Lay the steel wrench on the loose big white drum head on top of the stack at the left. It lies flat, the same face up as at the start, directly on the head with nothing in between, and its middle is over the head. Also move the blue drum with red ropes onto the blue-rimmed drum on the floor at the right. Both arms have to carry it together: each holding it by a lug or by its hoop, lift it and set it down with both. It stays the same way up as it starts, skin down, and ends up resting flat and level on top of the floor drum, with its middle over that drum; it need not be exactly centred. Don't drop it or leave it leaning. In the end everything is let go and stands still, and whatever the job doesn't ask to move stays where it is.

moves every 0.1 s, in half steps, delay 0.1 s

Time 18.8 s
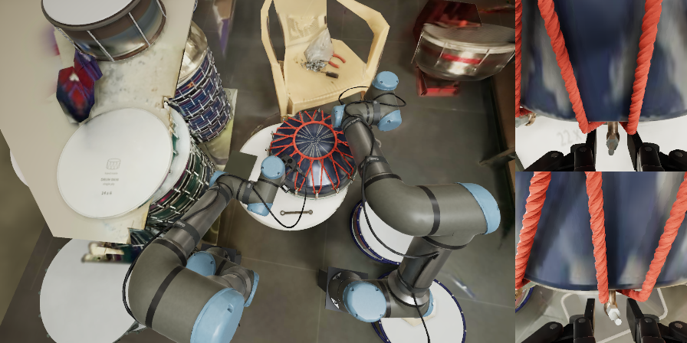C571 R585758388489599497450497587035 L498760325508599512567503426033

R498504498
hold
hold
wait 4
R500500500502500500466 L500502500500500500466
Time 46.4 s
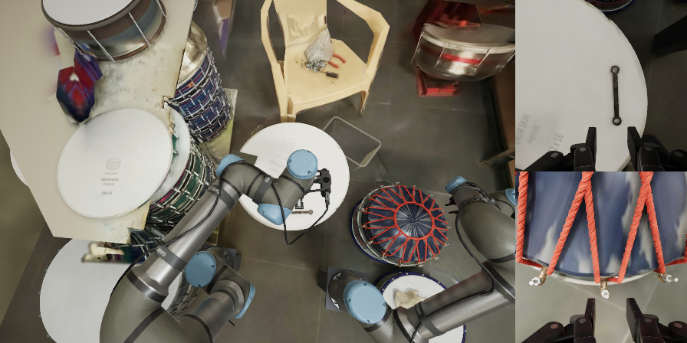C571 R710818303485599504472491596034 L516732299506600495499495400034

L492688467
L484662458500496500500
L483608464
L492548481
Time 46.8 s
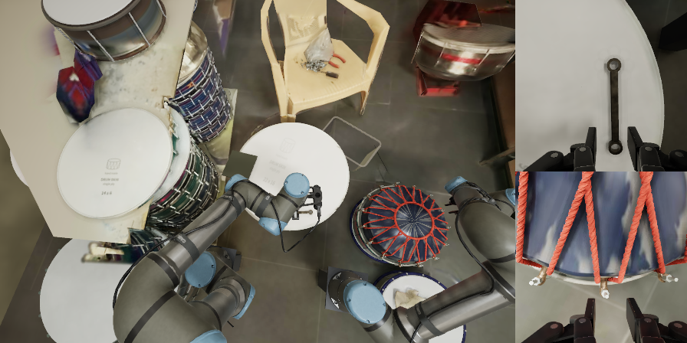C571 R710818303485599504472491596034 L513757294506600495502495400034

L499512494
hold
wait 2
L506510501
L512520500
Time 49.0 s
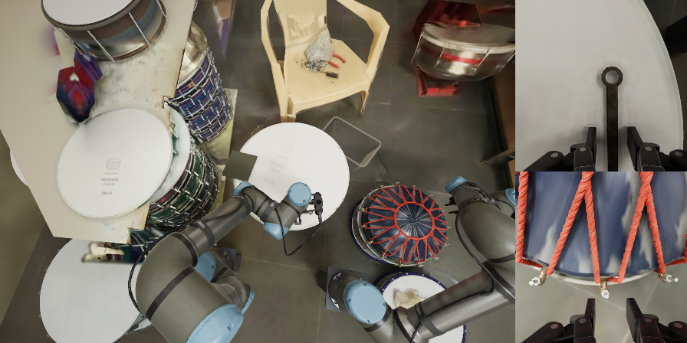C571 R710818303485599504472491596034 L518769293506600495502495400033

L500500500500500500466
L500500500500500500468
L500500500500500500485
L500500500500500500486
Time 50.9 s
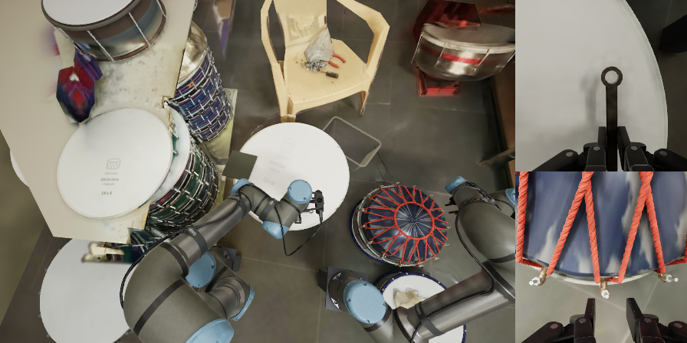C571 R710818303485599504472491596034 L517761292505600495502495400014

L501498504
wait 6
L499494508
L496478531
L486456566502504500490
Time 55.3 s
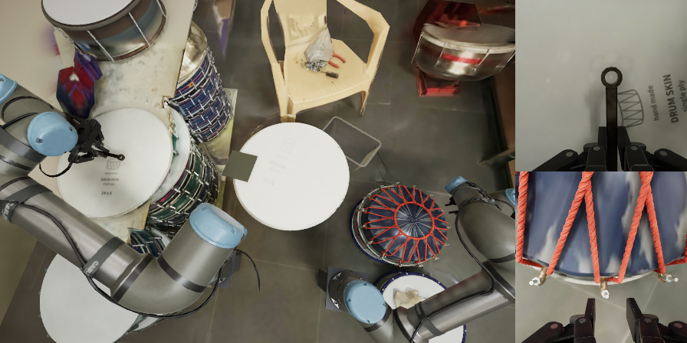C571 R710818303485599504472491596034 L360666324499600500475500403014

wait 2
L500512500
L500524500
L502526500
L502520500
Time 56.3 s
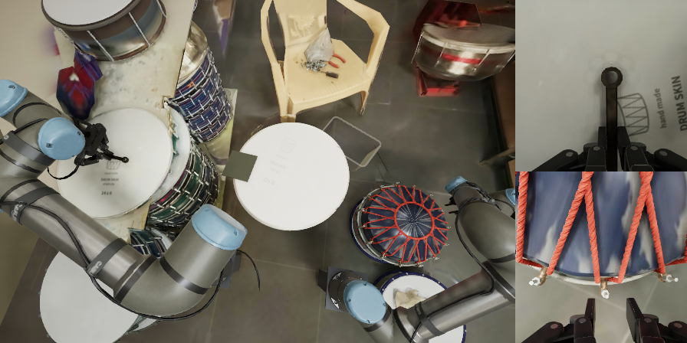C571 R710818303485599504472491596034 L360672324500600500475500403014

L502504500
hold
hold
hold
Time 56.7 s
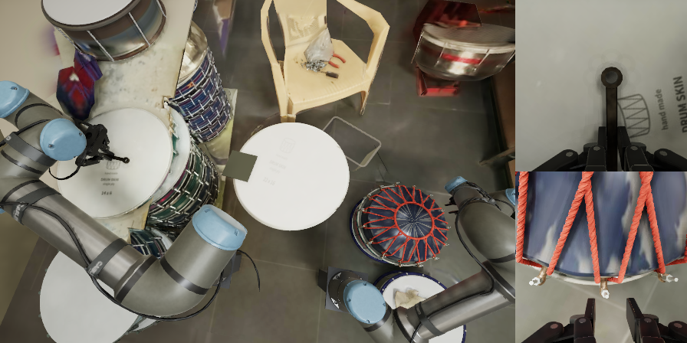C571 R710818303485599504472491596034 L360672324500600500475500403014

L500500500500500500520
L500500500500500500520
L500500500500500500520
L500500500500500500510
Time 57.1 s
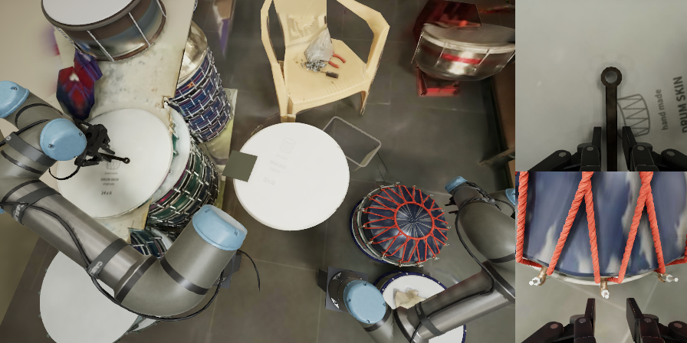C571 R710818303485599504472491596034 L360672324500600500475500403034

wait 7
L500488500
L500476500
L500466500
L500468500
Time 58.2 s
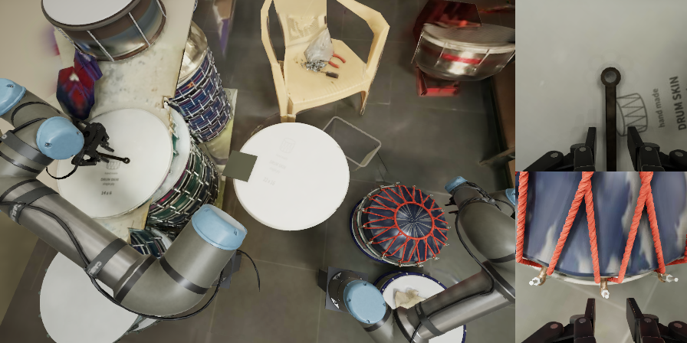C571 R710818303485599504472491596034 L361669324500600500475500403034

L500470500
L498470502
L498468502
L498466502
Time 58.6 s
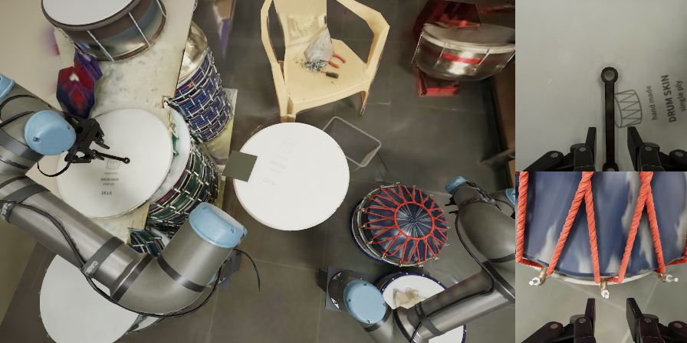C571 R710818303485599504472491596034 L361663324499600500475500403034

L500466500
L500468500
L500470500
L498480500
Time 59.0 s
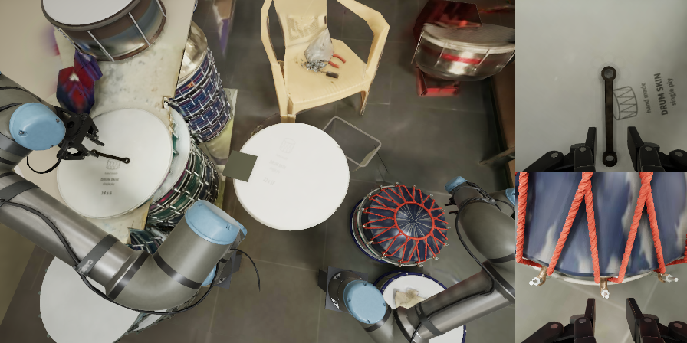C571 R710818303485599504472491596034 L361658324499600500475500403034

L498492500
hold
hold
hold
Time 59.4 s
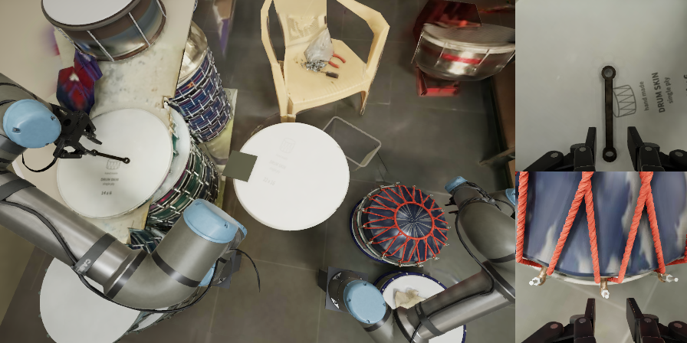C571 R710818303485599504472491596034 L361656324499600500475500403034

hold
hold
hold
hold
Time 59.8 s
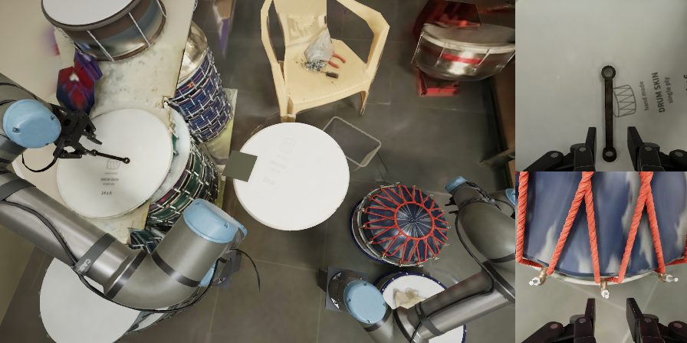C571 R710818303485599504472491596034 L361657324500600500475500403034

hold
hold
hold
hold
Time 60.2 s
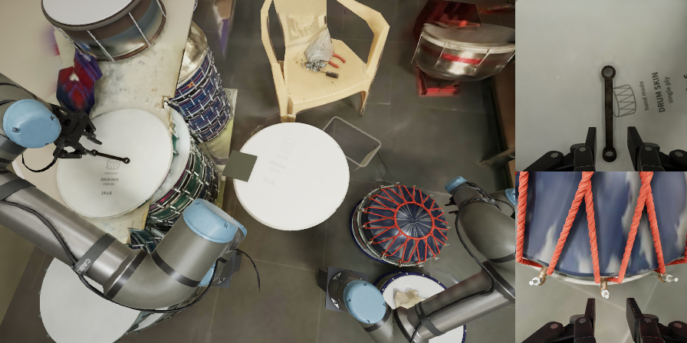C571 R710818303485599504472491596034 L360657324500600500475500403034

hold
hold
hold
hold
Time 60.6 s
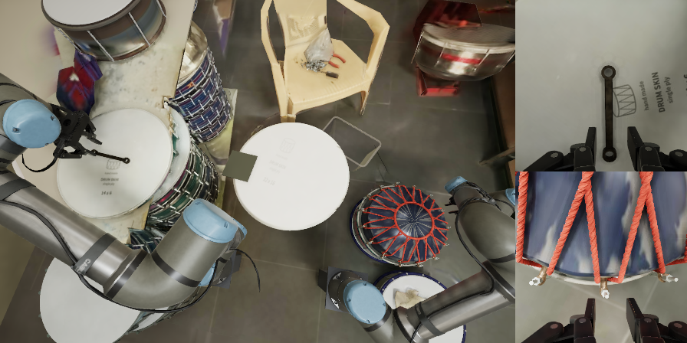C571 R710818303485599504472491596034 L360657324500600500475500403034

done
